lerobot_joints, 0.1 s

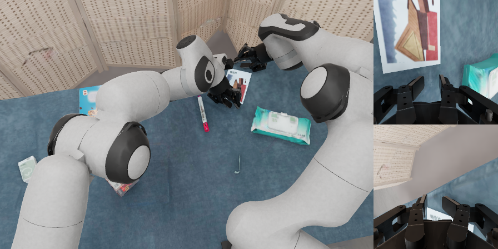R joints -46 54 30 -92 27 140 -64, 690 -405 21, 32 56 -77, -38 -66 -64, 28. L joints -28 60 -19 -73 -24 132 -35, 513 -325 23, -29 -48 -83, -43 -71 56, 28. Camera 9 -48 999, 42 -9 -90, -20 -98 0
{"right_j1.pos": -46.1, "right_j2.pos": 53.7, "right_j3.pos": 29.5, "right_j4.pos": -92.2, "right_j5.pos": 26.8, "right_j6.pos": 140.3, "right_j7.pos": -64.2, "right_grip.pos": 33, "left_j1.pos": -27.8, "left_j2.pos": 59.7, "left_j3.pos": -18.6, "left_j4.pos": -72.8, "left_j5.pos": -24.3, "left_j6.pos": 132.2, "left_j7.pos": -34.6, "left_grip.pos": 33}

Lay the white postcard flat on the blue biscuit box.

{"right_j1.pos": -47.2, "right_j2.pos": 53.3, "right_j3.pos": 29.8, "right_j4.pos": -93.4, "right_j5.pos": 26.9, "right_j6.pos": 140.6, "right_j7.pos": -65.2, "right_grip.pos": 33, "left_j1.pos": -27.4, "left_j2.pos": 59.9, "left_j3.pos": -18.3, "left_j4.pos": -72.1, "left_j5.pos": -24.1, "left_j6.pos": 131.3, "left_j7.pos": -34.5, "left_grip.pos": 33}
